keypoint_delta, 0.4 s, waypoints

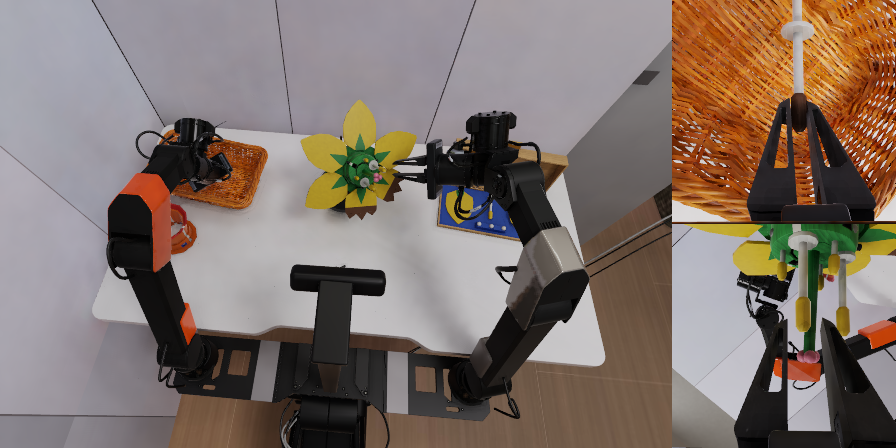R 132 610 443, -85 42 31, 11 73 -67, 19. L -289 804 555, 4 88 47, 86 -27 44, 9. Camera 889, 1 89 46, 100 -1 0

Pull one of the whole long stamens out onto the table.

R478510506499496504500503498 L500487498513496508487505494
